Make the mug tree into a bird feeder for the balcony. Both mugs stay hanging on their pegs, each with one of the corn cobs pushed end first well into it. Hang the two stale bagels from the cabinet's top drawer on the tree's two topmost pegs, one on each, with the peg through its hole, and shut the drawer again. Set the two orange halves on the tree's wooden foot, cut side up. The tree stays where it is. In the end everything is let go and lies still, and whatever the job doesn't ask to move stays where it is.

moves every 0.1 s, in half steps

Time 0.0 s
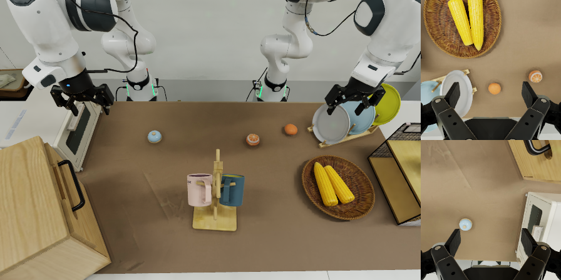C553 R416639373498600501400499490087e408593490 L608640382497600497400497497088e600593501

R525512507497494497500 L497522516500492500500
R553526515494488495500 L495546531500484500500
R576538522491482492500 L492564547500476500500
R587544531489478491500 L489572560499472498500
R588544539488476489500 L486572569499470498500
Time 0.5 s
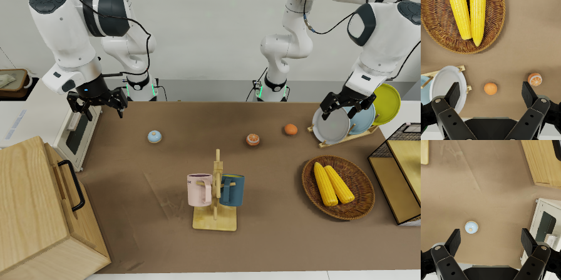C553 R427644374501600499402501483087e409592492 L608650386496600499401496486088e600592505

R562530537489482491500 L489550558497478497500
R558530538489482491500 L489550560497478497500
R563532539488480489500 L489554560496476495500
R575538539488478489500 L489564564496472495500
R559532534489482491500 L490550554496480495500
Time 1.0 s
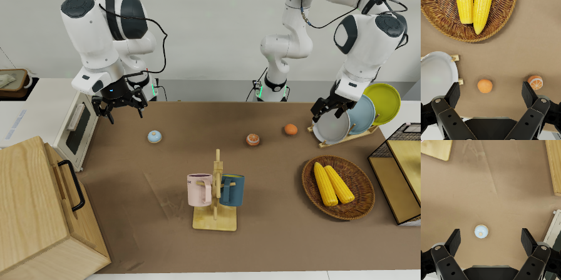C553 R440650378507600494404505472087e410590499 L606661394497600500404497471088e600591514

R561532535489482491500 L490552555497478497500
R565534534489480491500 L493556557496476495500
R575538537486478490500 L492564561496472495500
R558530532489484491500 L493550550496478495500
R559530534489482491500 L493550552494478495500
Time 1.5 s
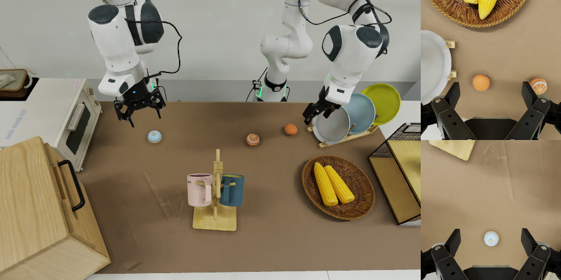C553 R453657382512599490408507461087e410589504 L604673403497600501409498458088e600590521

R563532535488482489500 L496552554494476495500
R572536536486478490500 L495562558496474495500
R556528531489484491500 L497546549496478495500
R558528532489482491500 L497548549496478495500
R563530533489482491500 L499552551494476495500
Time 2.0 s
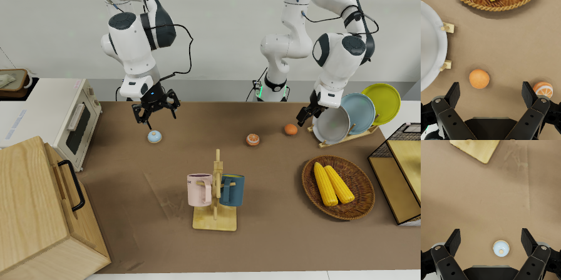C553 R466663386518597486413509451087e411589507 L602684411497600501416498446088e600590527

R573534534486478490500 L499560557494472495500
R558526530489482491500 L500546546494478495500
R558528530489482491500 L500544546496480495500
R560528529489482491500 L499542544494478495500
R571532532486480490500 L498548547494476495500
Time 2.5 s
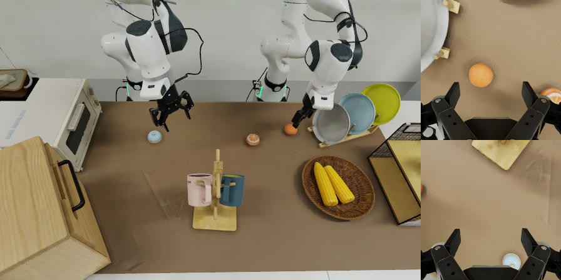C553 R479669390524596484420510441087e412589508 L601695419498600502424499435088e600590531

R557526528489484491500 L501536537494482495500
R559528528489482491500 L501530531494484495500
R563530526489482491500 L502524527494486495500
R574536527488478489500 L500524525494484495500
R559530521491484490500 L502516520494488495500
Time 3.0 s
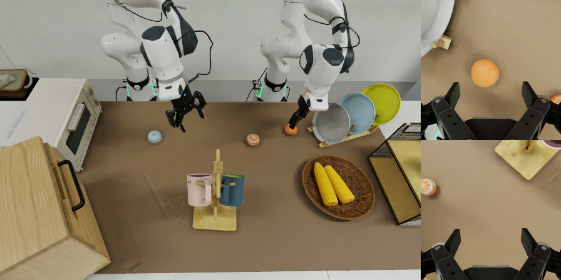C553 R492675395531593482427511432087e414589508 L601702424498600502431500428088e599590534

R561534521489482491500 L501510516494490495500
R566534517489482491500 L502508514494492495500
R576540522488480489500 L502508514494492495500
R562532516491484492500 L504504511495494497500
R562534518489482491500 L505502509495494497500
